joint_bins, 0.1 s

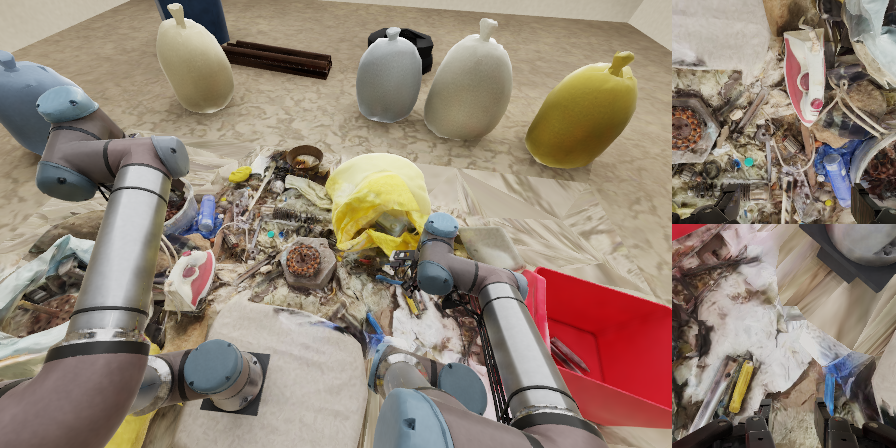R joints 77 -113 138 -110 -92 -52, 284 -227 229, -10 0 -99, -64 77 6, 37. L joints 105 -108 101 -97 -94 19, 375 505 497, 25 -2 -97, 7 100 0, 88. Camera -117 4 1051, 62 4 -78, 9 -100 2

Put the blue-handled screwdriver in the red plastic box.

138 138 133 112 129 140 107 128 128 128 128 128 128 255
